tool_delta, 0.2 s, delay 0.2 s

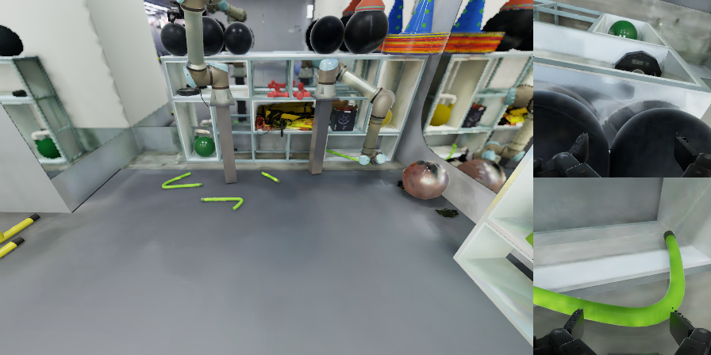R 941 937 1722, 24 53 81, 96 0 -29, 87. L -591 -75 1835, -9 87 48, -99 -1 -17, 88. Camera 971, 0 54 84, 100 1 0

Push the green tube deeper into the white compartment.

R499504524502500499499
